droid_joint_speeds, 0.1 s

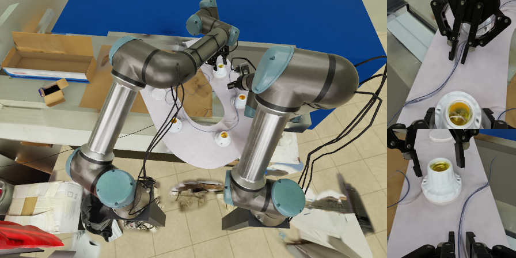R joints 80 -62 128 -190 -70 152, 607 -159 29, 56 24 -79, 40 -92 0, 18. L joints 61 -35 51 -96 -115 -70, 696 -86 62, -33 -29 -90, -67 74 1, 65. Camera -144 39 942, 46 0 -89, 5 -100 2

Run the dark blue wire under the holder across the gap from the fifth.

[0.00, 0.00, 0.00, 0.00, 0.00, 0.00, 0.79, 0.00, 0.00, 0.00, 0.00, 0.00, 0.00, 0.25]
